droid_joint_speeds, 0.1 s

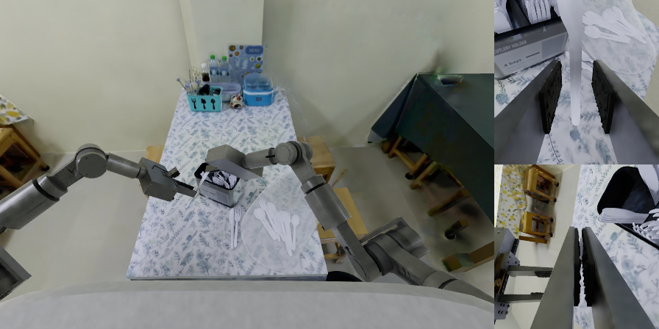R joints 142 -102 -114 -55 44 64 25, 581 131 244, 34 72 -60, 16 -68 -72, 2. L joints -115 -64 135 -103 -58 65 7, 520 195 198, 15 -67 -73, -81 -51 30, 24. Torso joints 359. Base. Head 0 49. Camera 61 2 868, 66 0 -76, 0 -100 0

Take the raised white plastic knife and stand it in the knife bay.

[0.50, 0.00, -0.57, -0.14, -0.13, 0.18, 0.00, 1.00, -0.03, 0.18, -0.10, -0.17, -0.16, 0.10, -0.02, 0.74, 0.000, 0.000, 0.000, 0.00, 0.00, 0.00]
